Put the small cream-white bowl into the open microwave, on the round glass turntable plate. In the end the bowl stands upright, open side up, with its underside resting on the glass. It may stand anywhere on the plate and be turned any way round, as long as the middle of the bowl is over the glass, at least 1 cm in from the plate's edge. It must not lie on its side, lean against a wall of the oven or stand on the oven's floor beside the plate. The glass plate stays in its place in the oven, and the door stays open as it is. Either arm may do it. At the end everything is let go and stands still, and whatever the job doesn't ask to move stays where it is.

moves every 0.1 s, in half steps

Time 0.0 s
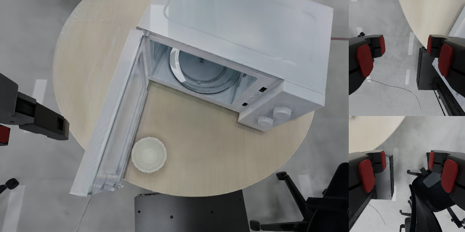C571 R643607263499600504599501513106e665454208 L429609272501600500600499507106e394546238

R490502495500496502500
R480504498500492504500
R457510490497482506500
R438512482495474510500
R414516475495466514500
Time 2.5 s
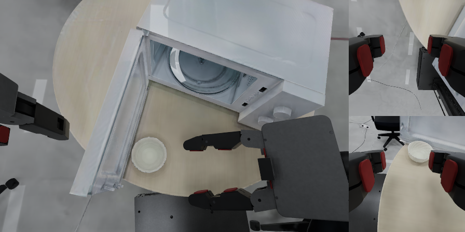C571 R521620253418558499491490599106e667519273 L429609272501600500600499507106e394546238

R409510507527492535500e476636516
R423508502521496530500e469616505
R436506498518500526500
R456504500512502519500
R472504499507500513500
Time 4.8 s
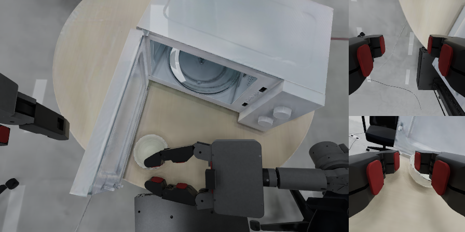C571 R495637252407536505494471596027e651559271 L429609272501600500600499507106e394546238

R500502500500500500460
hold
hold
hold
hold
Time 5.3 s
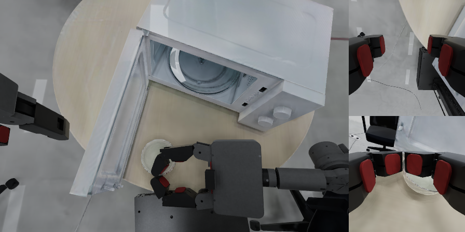C571 R495637252407536505494471596002e651559271 L429609272501600500600499507106e394546238

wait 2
R500488502
R502476504
R509464515500508500500
R513456527500514500500
R513470527500514500500
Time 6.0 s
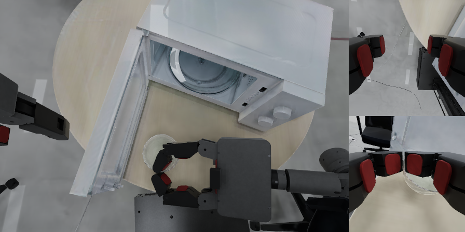C571 R496630255407536509498471596002e652555273 L429609272501600500600499507106e394546238

R512484525500510500500
R507494513e496488504
R502498504e494490503
hold
hold
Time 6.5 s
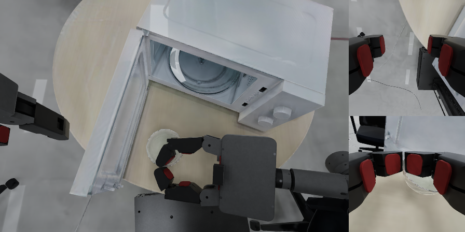C571 R498628258408536514503472596002e652553273 L429609272501600500600499507106e394546238

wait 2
R505496509500504500500
R509492515500508500500
R518488536500518500500
R527486553500526500500
R537486576500534500500
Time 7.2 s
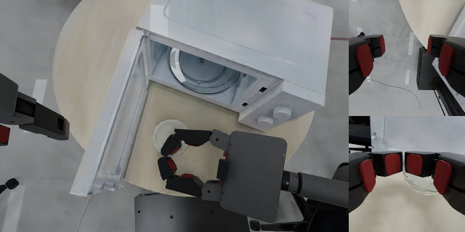C571 R502625267411535528517471594002e651554273 L429609272501600500600499507106e394546238

R541490589500540500500
R536490600498544500500
R528488603498546500500e440522494
R520488604500544500500e424520492
R512488600500542500500
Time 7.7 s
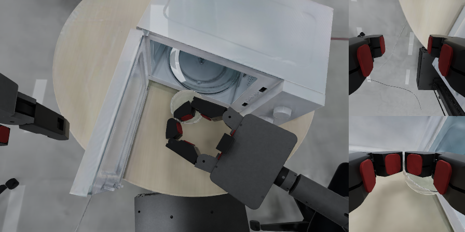C571 R510622294428536560552471580002e639562270 L429609272501600500600499507106e394546238

R513490592500546500500
R514490584500548500500
R515492570498550500500
R519492566498552500500
R516496558498544500500
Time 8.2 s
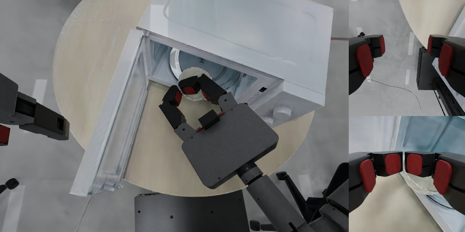C571 R514619315461536585582471550002e616571260 L429609272501600500600499507106e394546238

R514498558500534500500
R511500553500520500500
R507504549500512500500e480482502
R504508543500506500500e489480507
R500506536
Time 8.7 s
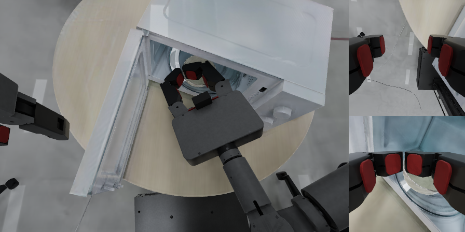C571 R516621328474536590588471537002e607569257 L429609272501600500600499507106e394546238

R499512526
R502516520500502500500
R501516510
R502514504
R500506502
